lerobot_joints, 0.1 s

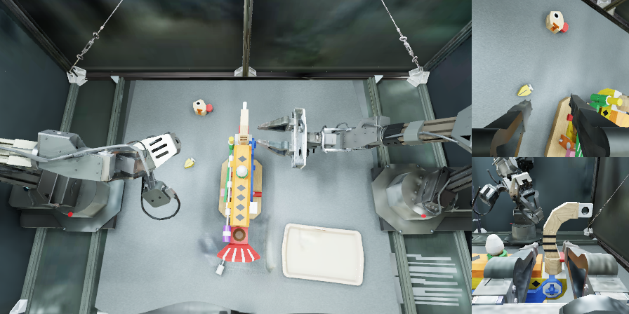R joints -29 7 52 151 63 14, 126 -30 196, 4 100 2, 100 -4 1, 30. L joints -3 -26 41 33 61 52, 97 198 189, 45 -29 -84, 25 -86 44, 39. Camera -146 29 828, 32 1 -95, 1 -100 0
{"right_j1.pos": -29.4, "right_j2.pos": 6.9, "right_j3.pos": 52.1, "right_j4.pos": 151.5, "right_j5.pos": 63.3, "right_j6.pos": 14.4, "right_grip.pos": 50, "left_j1.pos": -3.5, "left_j2.pos": -26.0, "left_j3.pos": 41.3, "left_j4.pos": 33.1, "left_j5.pos": 61.1, "left_j6.pos": 52.3, "left_grip.pos": 65}

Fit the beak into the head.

{"right_j1.pos": -29.4, "right_j2.pos": 6.9, "right_j3.pos": 52.1, "right_j4.pos": 151.5, "right_j5.pos": 63.3, "right_j6.pos": 14.4, "right_grip.pos": 50, "left_j1.pos": -4.3, "left_j2.pos": -24.4, "left_j3.pos": 45.4, "left_j4.pos": 38.3, "left_j5.pos": 56.1, "left_j6.pos": 56.9, "left_grip.pos": 66}
